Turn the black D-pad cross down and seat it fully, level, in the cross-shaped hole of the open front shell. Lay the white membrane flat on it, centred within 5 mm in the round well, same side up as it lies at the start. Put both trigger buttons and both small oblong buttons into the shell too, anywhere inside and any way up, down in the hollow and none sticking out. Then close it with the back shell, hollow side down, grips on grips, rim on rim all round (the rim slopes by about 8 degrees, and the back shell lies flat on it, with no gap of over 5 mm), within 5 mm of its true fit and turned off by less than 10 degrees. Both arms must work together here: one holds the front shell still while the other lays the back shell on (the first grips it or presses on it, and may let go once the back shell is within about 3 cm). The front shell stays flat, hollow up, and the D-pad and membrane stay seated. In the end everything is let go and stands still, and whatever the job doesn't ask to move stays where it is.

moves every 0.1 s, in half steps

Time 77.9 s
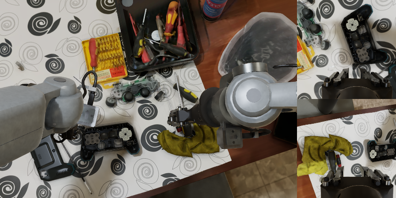C579 R517726281466594500407466489042e630625280 L456743281500600500481500402026e423594246

L494508501500504500500
L498506500e485514495
L500502500e485514495
hold
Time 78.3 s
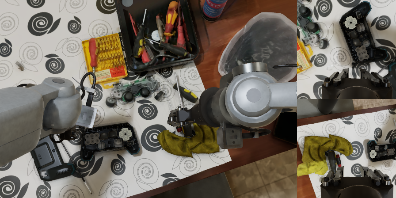C579 R517726281466594500407466489042e630625280 L455744280500600500480500402026e421596245

L503498503
hold
hold
L502510502
L500520500
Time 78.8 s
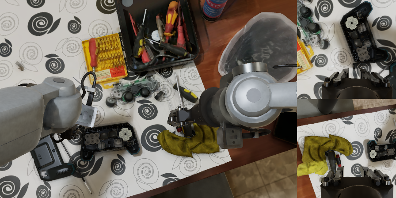C579 R517726281466594500407466489042e630625280 L455745281500600500480500402026e421597246

L500516498
L500514498
L498516500e488524499
L498518498e486526499
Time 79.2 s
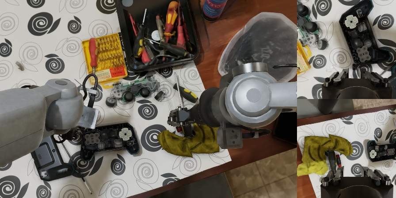C579 R517726281466594500407466489042e630625280 L455747281500600500479500402026e420600246

L502510498
L502508500
L500508502
L500512500
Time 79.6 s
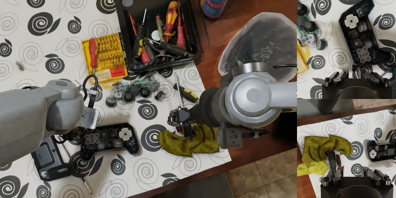C579 R517726281466594500407466489042e630625280 L455750281500600500480500402026e419602246

L500512500
L500510498
L500506500500502500494e492512498
L500502500500502500494e493510496
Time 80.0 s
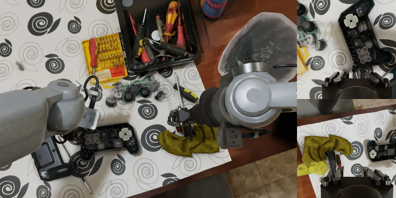C579 R517726281466594500407466489042e630625280 L455751281500600500479500402023e419604246

L500502500500500500488
L500502500500500500488
L500502500500500500490
L500502500500500500493
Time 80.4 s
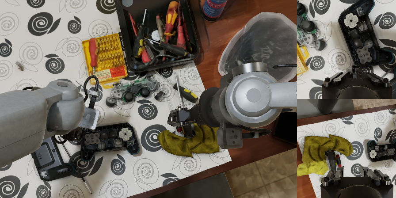C579 R517726281466594500407466489042e630625280 L455751281500600500479500402008e419604246

L500500500500500500494
L500500500500500500495
L500500500500500500495
L500500500500500500495
L500500500500500500504
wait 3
L500490500
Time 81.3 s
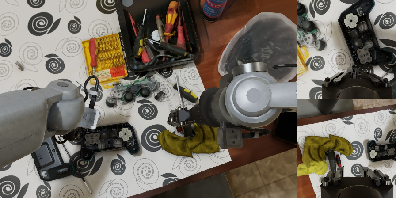C579 R517726281466594500407466489042e630625280 L455751281500600500479500402007e419604246

L500480500
L506446493
L509418486500498500500
L521440464500494500500
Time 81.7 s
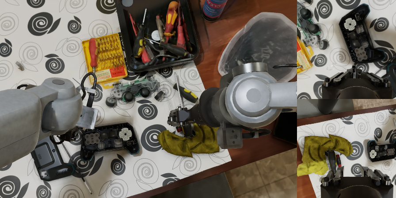C579 R517726281466594500407466489042e630625280 L456740279499600500481500402007e417597242

L530478441500490500500e480490479
L532500429498490498500e484504488
L524500458
L512514474
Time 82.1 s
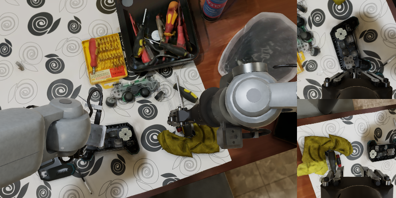C579 R517726281466594500407466489042e630625280 L461739270500600501486501401007e415596240

L506524481500496502500
L508528473e520506521
L508518481e526492520
L500516490
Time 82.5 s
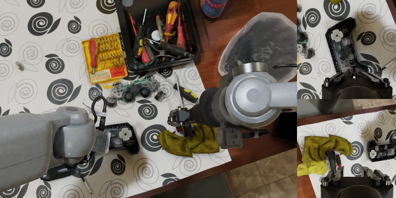C579 R517726281466594500407466489042e630625280 L462744267500600501488500401007e418597243

L498516498
L498518498
L498514500e519496515
L498512498e521492515
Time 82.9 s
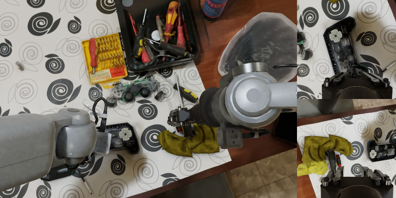C579 R517726281466594500407466489042e630625280 L462747267500600500488500401007e419599245

L496510499
L496512499
L498510498
L498506498498500500514
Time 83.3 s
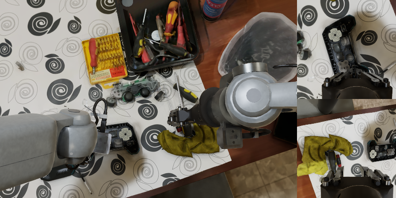C579 R517726281466594500407466489042e630625280 L462748267500600500488500401008e421599246

L500504500498500500508
L498504500500500500505e513494507
Le511494507
hold
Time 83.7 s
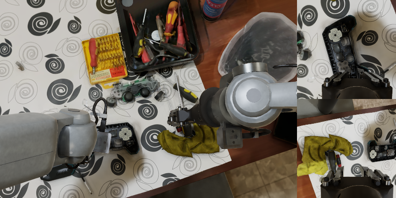C579 R517726281466594500407466489042e630625280 L462749267500600500488500401015e422598247

hold
hold
L498482498
L500464498
L496454499500490500540
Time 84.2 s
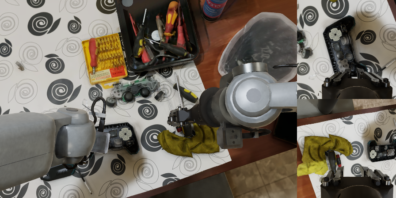C579 R517726281466594500407466489042e630625280 L461745267499600500489500401020e421595245

L490452498500480498540
L488470497500470498540
L489488495500462500539e491490486
L489498495500460500527e497494493
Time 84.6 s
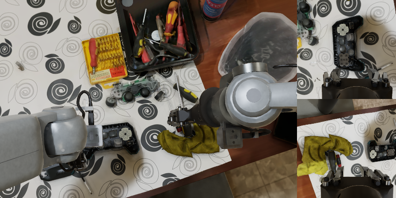C579 R517726281466594500407466489042e630625280 L459740266500600500513500401074e417592240

L479500495500462502515
L479502495500462500500
L482504496500462498500e490500490
L484502498500460500500e499492496
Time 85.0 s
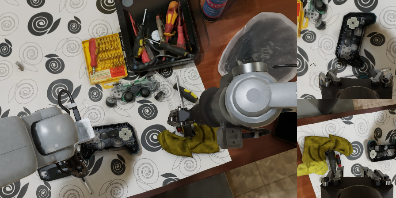C579 R517726281466594500407466489042e630625280 L456740264501600499540499409083e414592238

L476502499502462502500
L478502499502462500500
L483502494500460500500e495496493
L484502496500460500500e508486500
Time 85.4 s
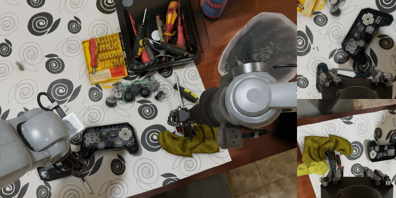C579 R517726281466594500407466489042e630625280 L452740263500600500565499424083e412592235

L476502499500462502500
L476502497500462500500
L478502497500460500500e501490496
L480504496500460500500e511484505
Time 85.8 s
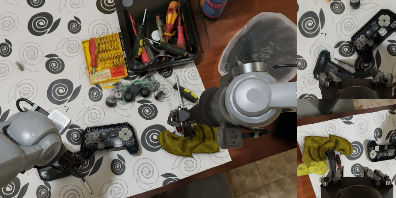C579 R517726281466594500407466489042e630625280 L448741262501600499584499446083e411591234

L475502501502462502500
L476502497500462502500
L478502497500460500500e503490497
L478502499502460500500e508486500
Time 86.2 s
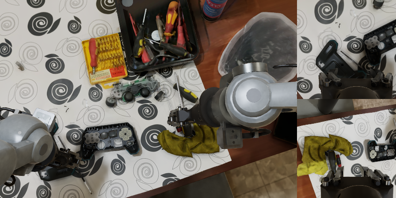C579 R517726281466594500407466489042e630625280 L445741261501600500596499472083e411590233

L474502498502462502500
L477502495500462502500
L479502495500460502500
L478502499500460500500
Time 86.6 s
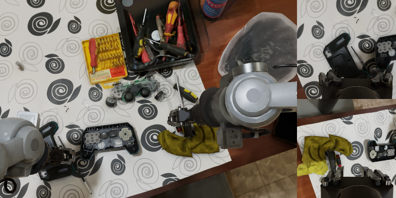C579 R517726281466594500407466489042e630625280 L441742260500600499600500500083e409589231

L478502499500460500500
L484502500502476502500
L488502499502480500500
L489502495500476500500
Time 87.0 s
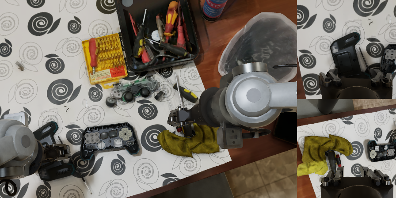C579 R517726281466594500407466489042e630625280 L438742260500600500598500520083e406591228

L485502495500476500500
L486500499500478500500e467522466
L486500499500476500500e460530458
L494502501500476498500
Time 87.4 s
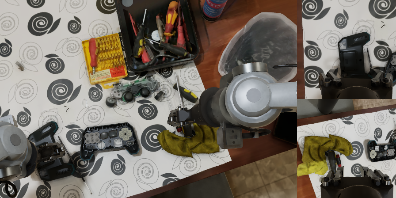C579 R517726281466594500407466489042e630625280 L435742259500600499593500536083e401594222

L493502503500482500500
L495500503500492500500e484516482
Le484516482
hold
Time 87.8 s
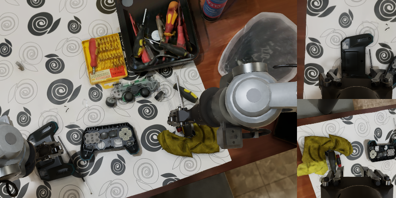C579 R517726281466594500407466489042e630625280 L434742259500600499591500541083e399596219

hold
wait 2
R497504497502498498500e492502506
R489512493506494493500e470504524
R479524485507486485500e438506547
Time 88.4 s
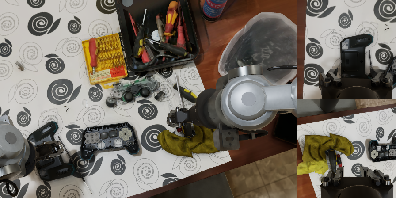C579 R516728281469595502406470486042e626625283 L434742259501600500591500541083e399596219

R464532478510478482500e405510567
R449536472515474481500e377514573
R439536462519470480500e355518570
R431532450519468482500e341524560
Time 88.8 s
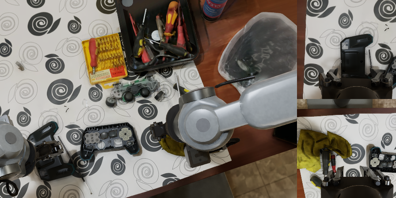C579 R507734277482598509406486468042e603628295 L434742259500600500591500541083e399596219

R425524440518470484500e338526545
R428518439517474487500e344524528
R432510437514476493500e362522514
R448506447512480494500e392516504
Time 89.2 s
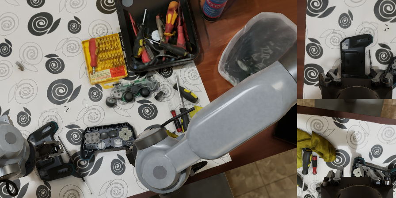C579 R495737267488597519412498453042e577632301 L434742259500600500591500541083e399596219

R468506462507488497500e431512499
R484504480502494498500e469506499
R497502495
hold
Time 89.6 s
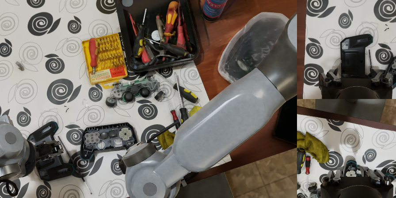C579 R492738264488597520414500449042e569633301 L434742259500600500591500541083e398597219

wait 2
R500508500 L500506498
R498516502 L498510498
R498520502 L500512498e483526486
R498516502e484482500 L500510500e480532479
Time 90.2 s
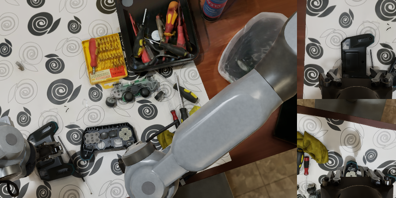C579 R492740264488597520414500449042e569634301 L434744259500600499591500541083e397599218

R500512500e483476502 L502512498
R498506508 L502512502
R499506506 L500512500
R499506504 L502510502e487526485
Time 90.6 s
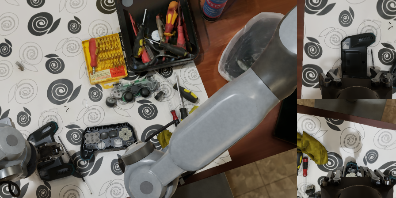C579 R492742264488597520414500449042e566631301 L434746258500600499591500541083e396603217

R500506502 L502508502e484530482
R498506500e492488500 L504508501
R498506500e490488500 L502508500
R499504504 L500508500
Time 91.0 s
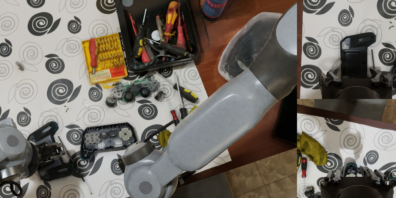C579 R491743264488597520414500449042e565631301 L434748258500600499591500541083e394607215

R499504504 L502508502e491522488
R500504502 L502506502e489526485
R498504502 L502506500
R498506502 L502506502
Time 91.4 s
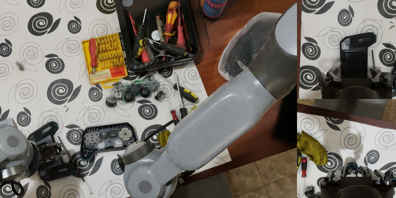C579 R491744265488597520414500449042e565631301 L434749258500600499591500541083e392610213

R498506502 L502508500
R500506500 L502508500e494520492
R500506500 L502508502e492522488
R500506500 L502508500
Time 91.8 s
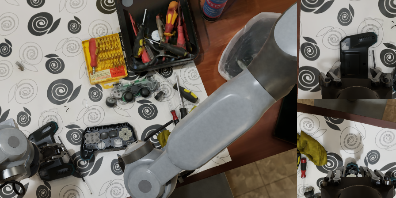C579 R491745265488597520414500449042e565631301 L434751258500600499591500541083e392613212

R498504500500500502495 L502504500502498500495
R498502500500500502495 L500502500502498500495
R500502500500500500494 L502500498500500500494
R502500498500500500494 L502500498500500500494
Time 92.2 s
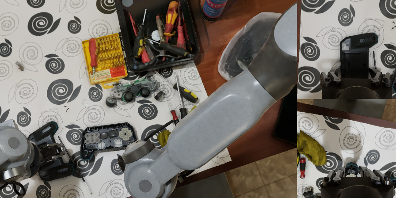C579 R491745265488597520414499449037e565631301 L434751259500600500591500542077e391613212

R502500498500500500494 L504500499500500500494
R500500500500500500494 L504500499500500500494
R500500502500500500494 L502500498498500500494
R500500502500500500494 L500500498498500500494
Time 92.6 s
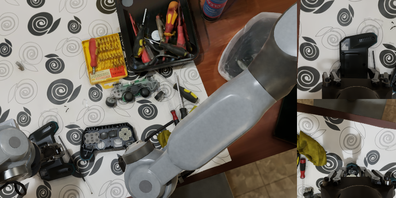C579 R491745265488597520414499449032e565631301 L434751259500600500591500542071e391613212

R500500500500500500495 L498500498500500500494
R500500500500500500495 L498500498500500500495
R500500500500500500507 L498502498500500500495
L498502500500500500507
